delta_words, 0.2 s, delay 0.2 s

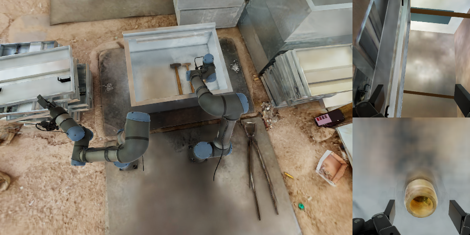R 337 1292 798, 15 98 8, -22 -5 98, 71. L -699 906 391, -73 6 68, -12 -99 -3, 88. Camera 1374, 5 95 31, 100 -5 0

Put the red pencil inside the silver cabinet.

R up 124 away 1 close 1 L tipaway 0 open 1
